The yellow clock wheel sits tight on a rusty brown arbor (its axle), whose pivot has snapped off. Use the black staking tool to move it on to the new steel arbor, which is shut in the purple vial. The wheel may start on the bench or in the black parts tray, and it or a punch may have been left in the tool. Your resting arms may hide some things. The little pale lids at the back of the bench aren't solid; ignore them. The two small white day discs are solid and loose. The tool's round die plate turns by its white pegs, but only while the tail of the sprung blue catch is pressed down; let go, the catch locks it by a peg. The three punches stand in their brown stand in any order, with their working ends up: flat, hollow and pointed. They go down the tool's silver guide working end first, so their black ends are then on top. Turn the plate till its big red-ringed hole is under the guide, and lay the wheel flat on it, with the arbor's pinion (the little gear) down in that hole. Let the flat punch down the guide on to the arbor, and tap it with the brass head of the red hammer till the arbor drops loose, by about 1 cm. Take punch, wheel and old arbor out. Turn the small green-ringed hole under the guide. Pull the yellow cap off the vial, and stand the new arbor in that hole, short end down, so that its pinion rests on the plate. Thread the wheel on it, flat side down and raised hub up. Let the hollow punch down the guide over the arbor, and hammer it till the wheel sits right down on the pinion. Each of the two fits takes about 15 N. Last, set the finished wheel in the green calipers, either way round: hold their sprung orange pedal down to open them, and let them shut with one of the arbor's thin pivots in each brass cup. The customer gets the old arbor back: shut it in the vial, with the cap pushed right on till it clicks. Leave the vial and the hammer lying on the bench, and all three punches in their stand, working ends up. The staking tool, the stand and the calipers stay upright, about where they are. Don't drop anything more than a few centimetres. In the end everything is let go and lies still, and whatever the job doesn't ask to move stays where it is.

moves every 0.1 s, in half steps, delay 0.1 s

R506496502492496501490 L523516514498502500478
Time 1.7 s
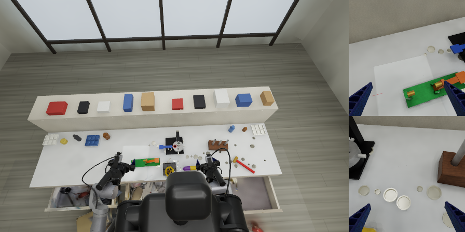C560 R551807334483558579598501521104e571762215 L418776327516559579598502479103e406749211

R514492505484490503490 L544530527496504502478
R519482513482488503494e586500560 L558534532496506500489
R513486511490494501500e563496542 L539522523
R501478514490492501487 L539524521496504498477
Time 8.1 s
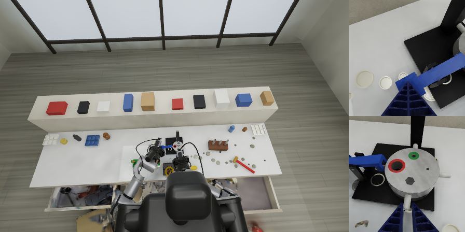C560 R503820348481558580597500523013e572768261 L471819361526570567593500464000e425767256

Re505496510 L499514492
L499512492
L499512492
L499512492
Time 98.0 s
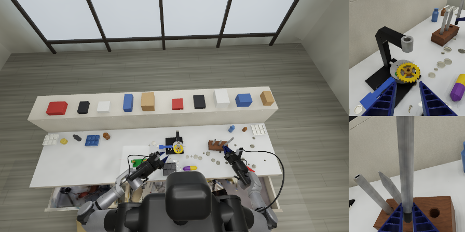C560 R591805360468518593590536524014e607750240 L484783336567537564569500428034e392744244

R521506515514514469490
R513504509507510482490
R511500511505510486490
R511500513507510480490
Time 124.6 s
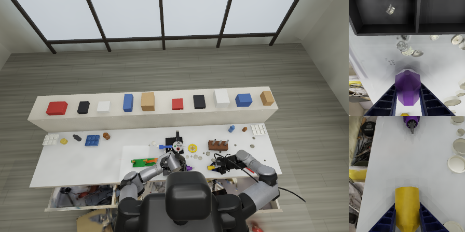C560 R564827320431572494491499600031e614722282 L521828319534594503491500600031e438758283

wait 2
R498500502500500502516
R500500502500500500516
R500502500500500500513
hold
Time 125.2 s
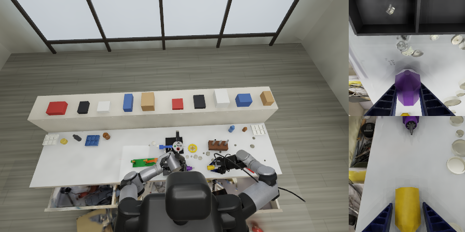C560 R563827320430571494491499600044e614722282 L521828319534594503491500600031e438758283

hold
hold
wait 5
R518466501
R536434502
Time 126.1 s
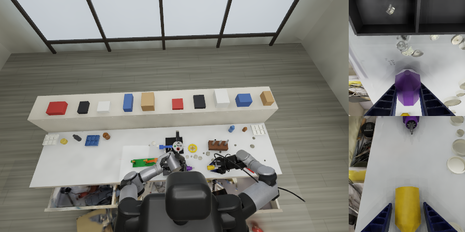C560 R564826320430571494490500600045e614721282 L521828319534594503491500600031e438758283

R497452510502500498492
R444482504500500500492
R434494497500498502495
R438498498500498500490
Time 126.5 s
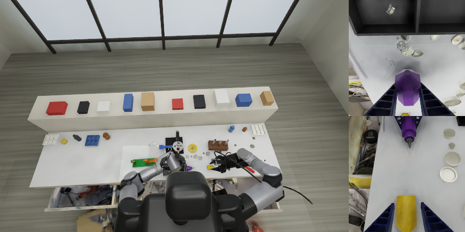C560 R561819321430571494491500600038e616715281 L521828319534594503491500600031e438758283

R436498500500500498490
R438496500502498500495
R464498500
R472500500
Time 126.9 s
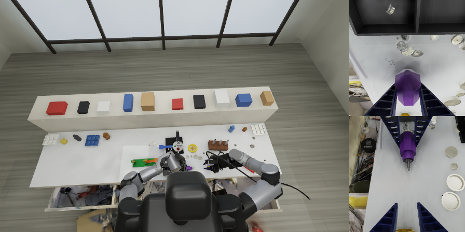C560 R549819320430571494491500600029e615715284 L521828319534594503491500600031e438758283

R472500502
R470498500
R476498500
R480500501
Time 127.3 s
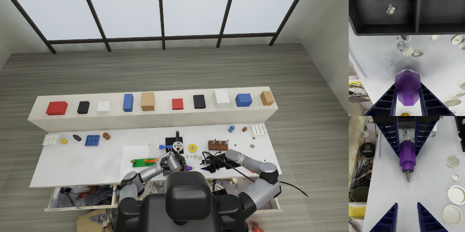C560 R543819320430571494491500600029e613715286 L521828319534594503491500600031e438758283

R484500501
R488500501
R488498501
R488498501
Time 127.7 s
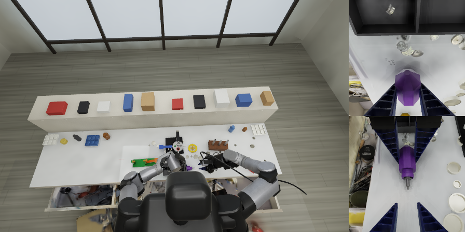C560 R540819320430571494491500600029e612716287 L521828319534594503491500600031e438758283

R488500501
R492500501
hold
hold
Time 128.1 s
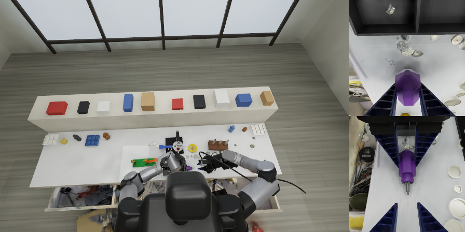C560 R538818320430571494491500600029e612716288 L521828319534594503491500600031e438758283

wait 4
R488514499500502500492
R478524498500500500492
R478526494498498500495
R484522499
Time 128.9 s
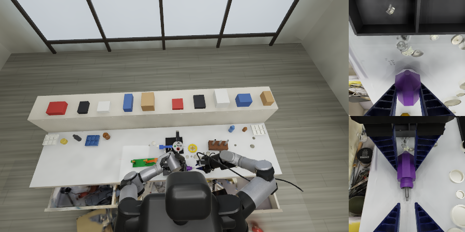C560 R535821320430571494490499600022e610718289 L521828319534594503491500600031e438758283

R490514499
R494512498
R494512500
R494512498
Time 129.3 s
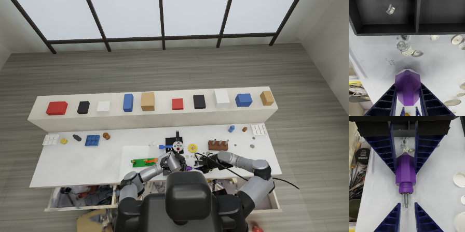C560 R532824320430571494490499600021e608720290 L521828319534594503491500600031e438758283

R494510498
R494510498
R494512498
R496510498
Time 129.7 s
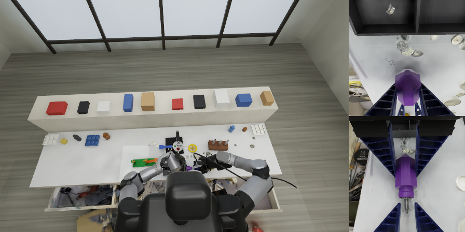C560 R531826320430571494490499600021e607722291 L521828319534594503491500600031e438758283

R500506498
hold
hold
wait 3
R500500498500500500478
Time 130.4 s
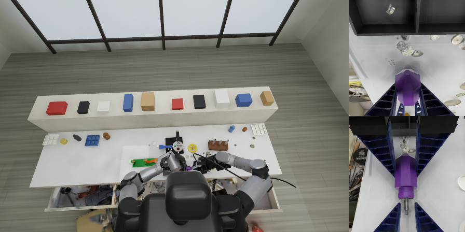C560 R530827320430572494490500600021e607723291 L521828319534594503491500600031e438758283

R500500500500500500479
R500500500500500500492
R500500500500500500495
R500500500500500500495
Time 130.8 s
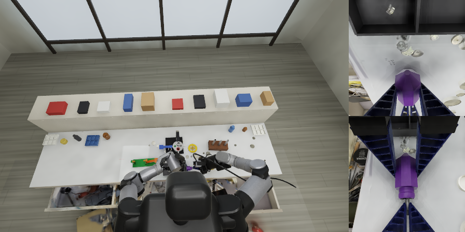C560 R530827320430571493490500600005e607723291 L521828319534594503491500600031e438758283

R500500500500500500495
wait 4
R516500501
R532500502
R546500505
R550498505
R558498508
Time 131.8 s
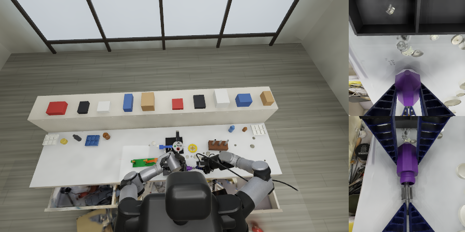C560 R537827320430571493490500599005e609722289 L521828319534594503491500600031e438758283

R561500510
R559478520500506498495
R556452528498510498495
R549464544500514500495
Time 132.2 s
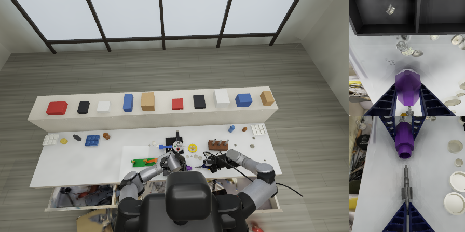C560 R550824323431572494492501600005e612721285 L521828319534594503491500600031e438758283

R544488553500520502495
R545502549498520502495
R541510541500518500495
R538512533502516500495
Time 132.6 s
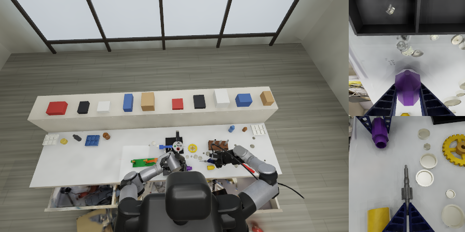C560 R559821332430572503505501600005e613719284 L521828319534594503491500600031e438758283

R533512522502514500495
R525510520502510500495
R517508517502508500495
R513504513500506500495
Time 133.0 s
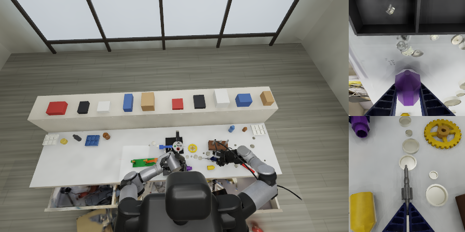C560 R565824337431572510514500599005e613722284 L521828319534594503491500600031e438758283

R506508506
R500510502
R498512500
R500510502
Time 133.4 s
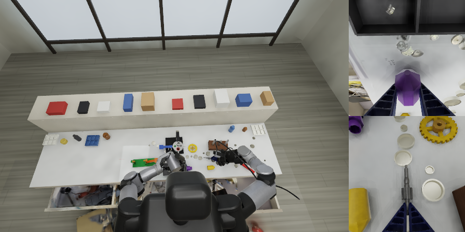C560 R567826338431572511516500599005e612724284 L521828319534594503491500600031e438758283

R498510502
R498510502
R498506500
hold
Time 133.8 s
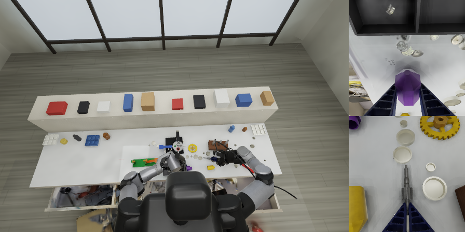C560 R567828338431572511516500599005e611726284 L521828319534594503491500600031e438758283

hold
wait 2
R498498500500500500517
R498498500500500500517
R502500502502500500512
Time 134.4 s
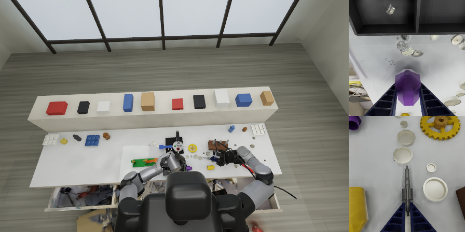C560 R566828338431572511516500599014e611726284 L521828319534594503491500600031e438758283

hold
hold
hold
hold
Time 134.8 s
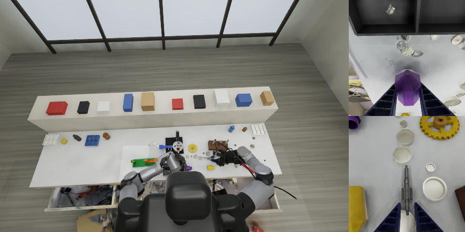C560 R567828338431572512516499599021e611725284 L521828319534594503491500600031e438758283

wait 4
R516464497500502502500
R532426494500504504500
R524448498
R500486498
R492500497
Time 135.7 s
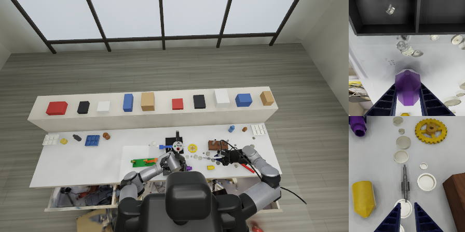C560 R571819338431571513518499598021e615719281 L521828319534594503491500600031e438758283

R496500500
R496500500
hold
hold
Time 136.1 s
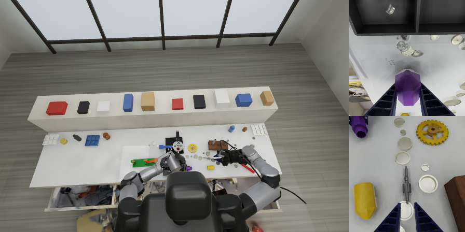C560 R571819337430570513518500598021e615719281 L521828319534594503491500600031e438758283

R487486509503512510500
R475474518505526520500
R479474517500530522500
R481476519498530522500
R485478521497532520500
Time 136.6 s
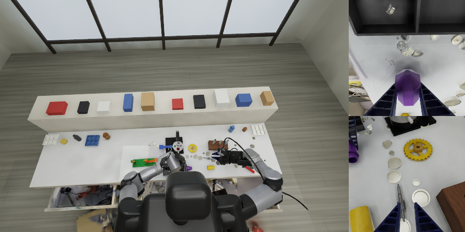C560 R566814342424560527535502594021e617720277 L521828319534594503491500600031e438758283

R485482517495532518500
R485484515493532518500
R487488513491530517500
R487492513489530517500
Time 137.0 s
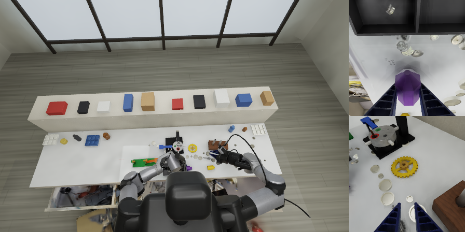C560 R562810346425550543556512582021e619721272 L521828319534594503491500600031e438758283

R487494515489532515500
R483496511487532515500
R481498509485530517500
R481502509485530517500
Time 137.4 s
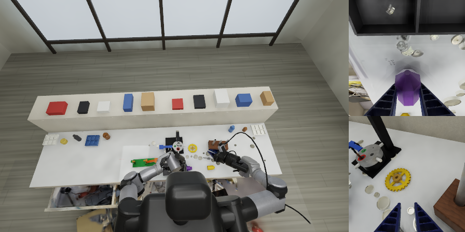C560 R560808350431546556571527565021e620723268 L521828319534594503491500600031e438758283

R483502509485530515500
R481504507483530515505
R479504507483530515505
R478506504481530515500
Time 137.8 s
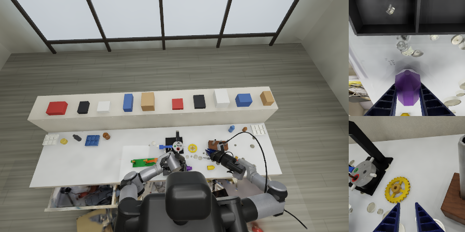C560 R556809352440546566580542543024e620726264 L521828319534594503491500600031e438758283

R480508505481528515500
R478506504481528515500
R480508503479528515500
R476506502479528515500
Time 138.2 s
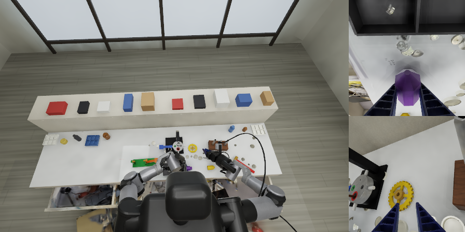C560 R552810354450550570581555518025e618733261 L521828319534594503491500600031e438758283

R476508502479528515500
R474508502479526517500
R476508502477526514500
R474508502477526514500
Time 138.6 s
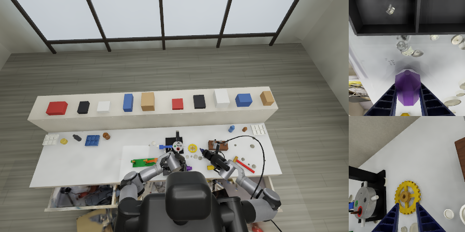C560 R547812355459557571576565492025e613741258 L521828319534594503491500600031e438758283

R472506502477524514500
R472506500475524514500
R470502504477524516500
R470502504477522516500
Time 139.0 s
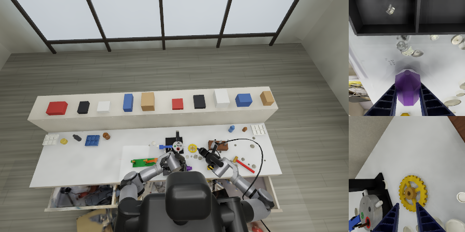C560 R541814355465566567564569466025e607748259 L521828319534594503491500600031e438758283

R472502502475522514500
R472502504475522514500
R470502502475520516500
R472500502475520516500
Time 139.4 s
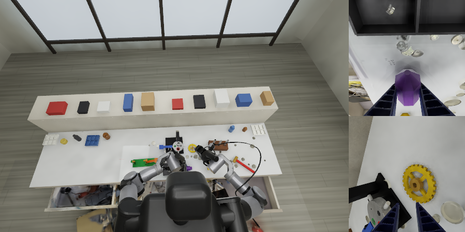C560 R535815354467574559548567443025e601753264 L521828319534594503491500600031e438758283

R472500502475520516500
R470498502473518518500
R472498502473516518500
R476496504473516518500
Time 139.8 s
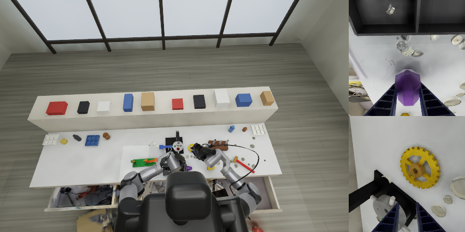C560 R528815354464580548530559425025e596755269 L521828319534594503491500600031e438758283

R474496500473516518500e470510522
R476494502473516518500e470510522
R474492502473516520500
R476490504473514520500
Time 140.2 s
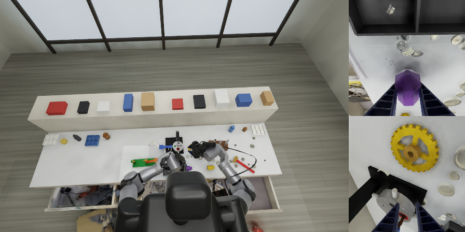C560 R522814354457583535513544411025e590756274 L521828319534594503491500600031e438758283

R476490500472512522500
R480490501472512522500
R480490501472510522500
R480486503472508524500
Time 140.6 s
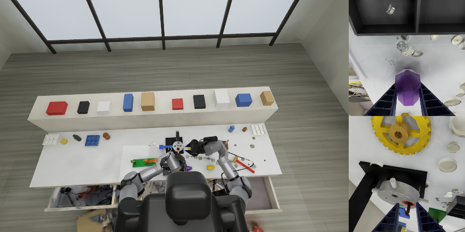C560 R516812354445581522498526403025e586756280 L521828319534594503491500600031e438758283

R482484503472508524500
R484482503474508526500
R484482501476506526500
R494492502485504515500
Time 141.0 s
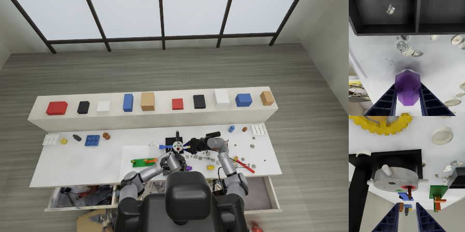C560 R511808354431572510490505401025e582755284 L521828319534594503491500600031e438758283

hold
hold
hold
hold
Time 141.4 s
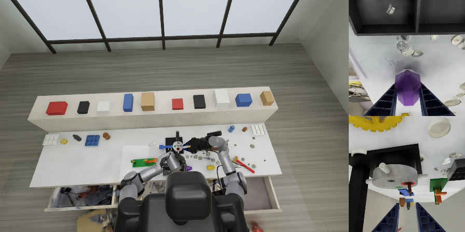C560 R511807354428569508489500401025e581754286 L521828319534594503491500600031e438758283

R486512499
R476522500
R476524500
R482520503
R490514501
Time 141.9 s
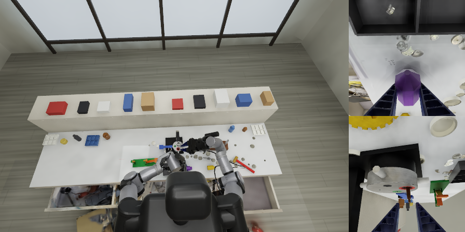C560 R507811354428569508489500401025e578755286 L521828319534594503491500600031e438758283

R492512501
R492512503
R490510501
R494510502
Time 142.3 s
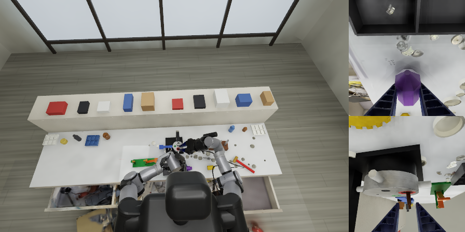C560 R505813354428569508489500401025e576755287 L521828319534594503491500600031e438758283

R494510502
R492510501
R494510500
R498506500
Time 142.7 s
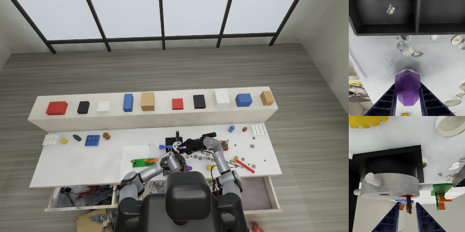C560 R503814354428569508489500401025e574755288 L521828319534594503491500600031e438758283

hold
hold
hold
R500502500500500498474
R500502500500500498474
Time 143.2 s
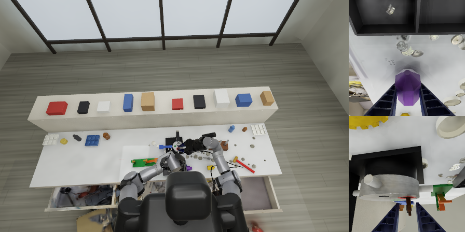C560 R503815354428569508489500401019e574756288 L521828319534594503491500600031e438758283

R500500502500500500488
R500500502500500500495
R500500500500500500495
R500500500500500500495
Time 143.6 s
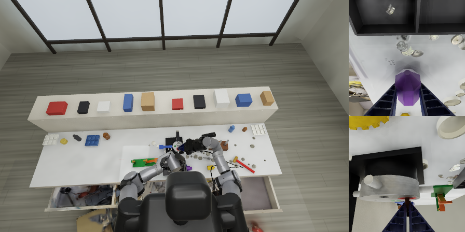C560 R503815355428569508489500401006e574755288 L521828319534594503491500600031e438758283

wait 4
R502486500
R502470500
R504458500
R504456498
R504452498
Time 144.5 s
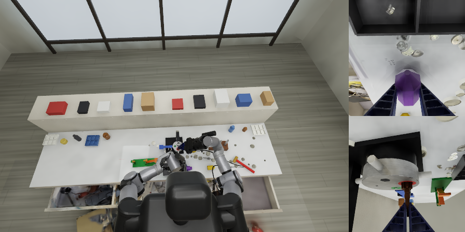C560 R503808355428569508489500401006e576755288 L521828319534594503491500600031e438758283

R502450498
R532472498504500496495
R562492496506500494495
R557504494504502494495
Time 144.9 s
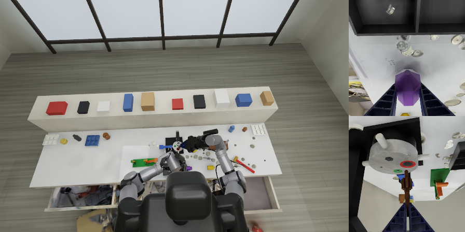C560 R507801355429570509489502401005e580754286 L521828319534594503491500600031e438758283

R534504500515504487495
R528506506523506480495
R528504502528502478495
R530502500530500476495
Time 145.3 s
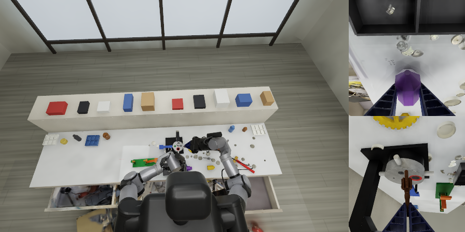C560 R515802356438576521486516402005e587755281 L521828319534594503491500600031e438758283

R532500500530500476495
R530498498530498476495
R530496496530496478495
R530496494528494478495
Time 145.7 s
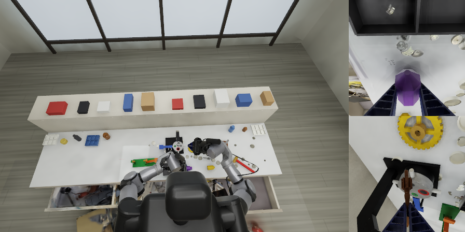C560 R523802357452579539491540409005e592756273 L521828319534594503491500600031e438758283

R530496494528492478495e513508461
R526494494530490478495e511510459
R524492494529492480495
R525492490527490480495
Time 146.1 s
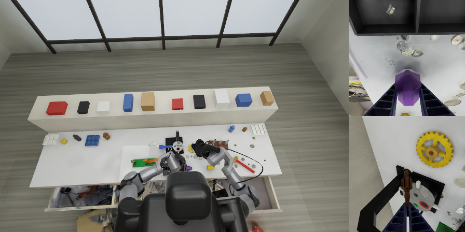C560 R529800357463576554504559420005e595757266 L521828319534594503491500600031e438758283

R523494488527488480495
R521494489527486480495
R517496487527486480495
R517496487527486480495
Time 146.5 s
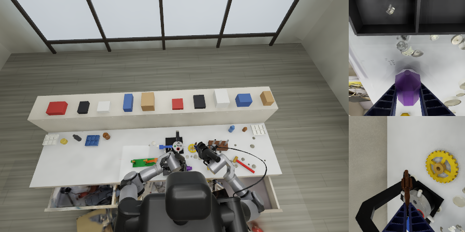C560 R534798355469568567521573435005e599756257 L521828319534594503491500600031e438758283

R515498485525484480495
R515498487525482480495
R511498485525482482495
R511500485525482482495e509492457
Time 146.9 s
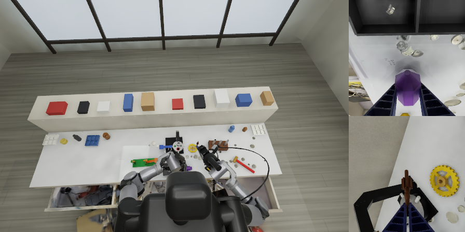C560 R537797354469557576539580455005e602754249 L521828319534594503491500600031e438758283

R509502485523482482495e509492463
R509504487519486485495
R507506488515488489495
R505506488515486489495
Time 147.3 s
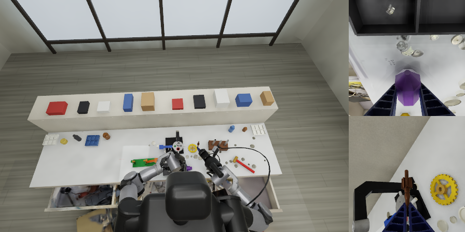C560 R538796351466547581553581475005e605752243 L521828319534594503491500600031e438758283

R505506486515484485495
R507508486513486487495
R505504492506494494495
R502506496
